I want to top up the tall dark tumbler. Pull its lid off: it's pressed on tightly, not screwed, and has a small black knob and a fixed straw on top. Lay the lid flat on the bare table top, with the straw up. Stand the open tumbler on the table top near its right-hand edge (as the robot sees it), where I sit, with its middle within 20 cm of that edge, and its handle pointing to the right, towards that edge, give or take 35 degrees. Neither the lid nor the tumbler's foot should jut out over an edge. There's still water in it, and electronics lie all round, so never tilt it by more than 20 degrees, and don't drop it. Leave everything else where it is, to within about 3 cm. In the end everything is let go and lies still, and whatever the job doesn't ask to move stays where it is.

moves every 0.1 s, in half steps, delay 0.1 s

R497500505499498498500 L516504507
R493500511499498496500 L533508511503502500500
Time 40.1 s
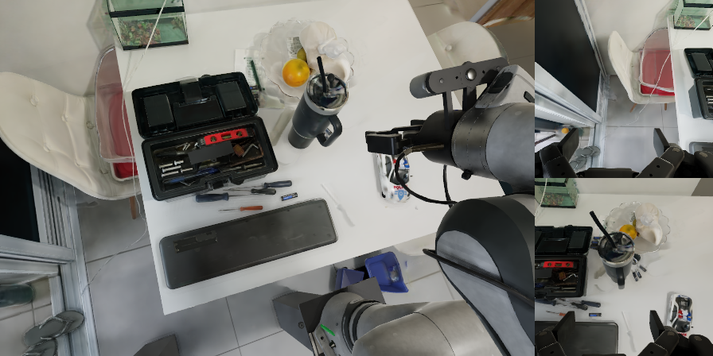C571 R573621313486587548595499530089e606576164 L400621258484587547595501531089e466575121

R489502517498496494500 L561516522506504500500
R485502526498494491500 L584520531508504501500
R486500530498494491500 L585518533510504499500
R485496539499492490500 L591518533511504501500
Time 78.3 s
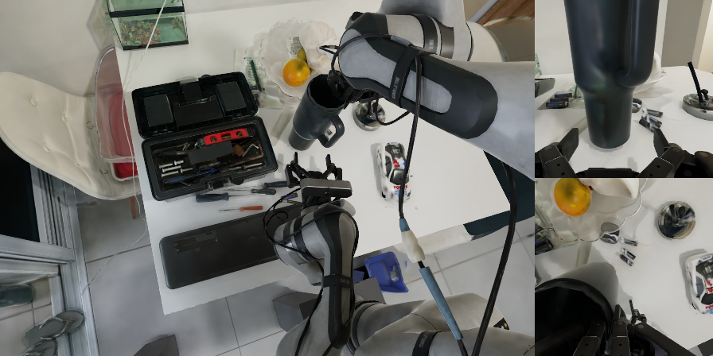C571 R570659348499600498598500478007e585548239 L563702335502523597600500498090e520644178

R500450513
R500458513
R501464510
R501474507
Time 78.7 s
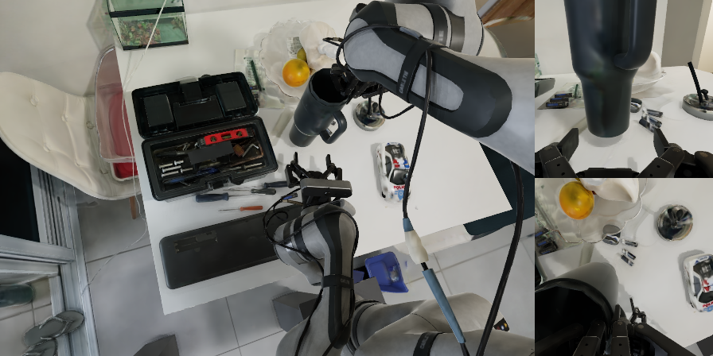C571 R570654349499600499598501478007e586548237 L563702335502523597600500498090e520644178

R501486504
hold
R500504500
R499506498
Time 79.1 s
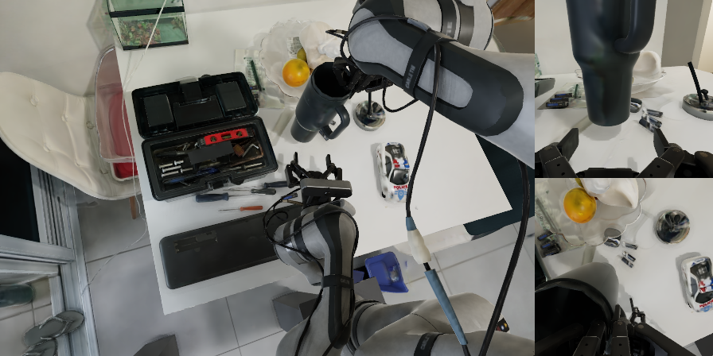C571 R570651350500600499598500479007e586548237 L563702335502523597600500498090e520644178

R500506500
R500506500
R500506500
R500506500
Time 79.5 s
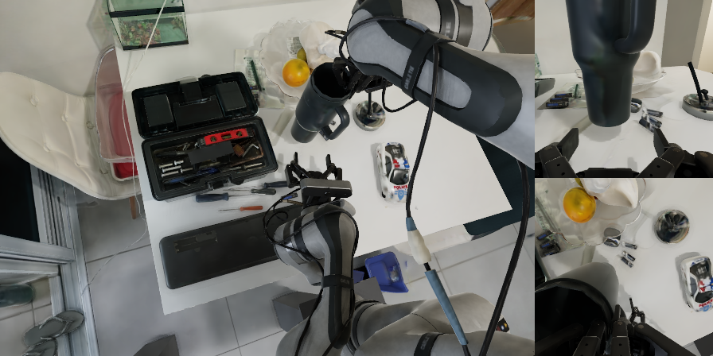C571 R570651350500600499598500479007e586548237 L563702335502523597600500498090e520644178

R500506500
R500506500
R501504502
hold
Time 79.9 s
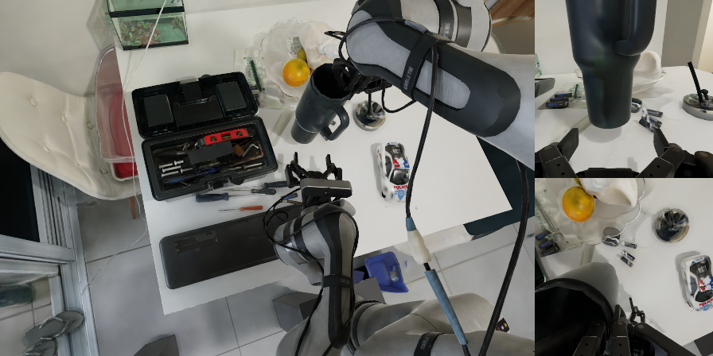C571 R570652349500600499598500478007e586548237 L563702335502523597600500498090e520644178

hold
hold
hold
hold
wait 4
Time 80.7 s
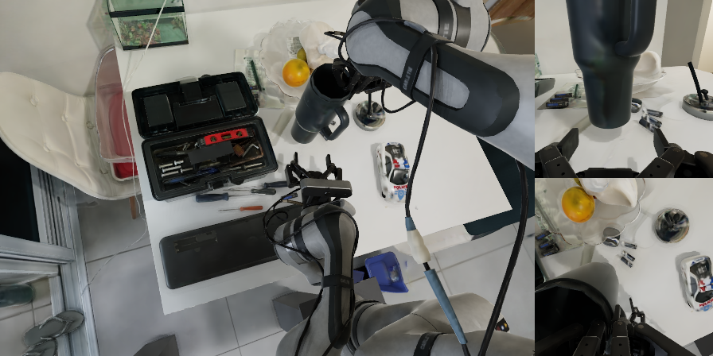C571 R570652350500600499598500478007e586548237 L563702335502523597600500498090e520644178

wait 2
R510492502500494500493
R521482503500488500493
R543464508500478500493
R562446511500470500493
R578434512498464501493
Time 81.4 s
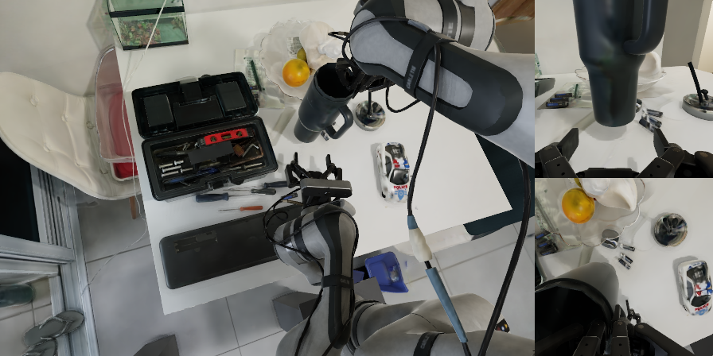C571 R574651351501600500599499485007e586548237 L563702335501523597600500498090e520644178

R587430510498460501493
R582434507498462501493
R583446506496460501493
R583456506496460501493
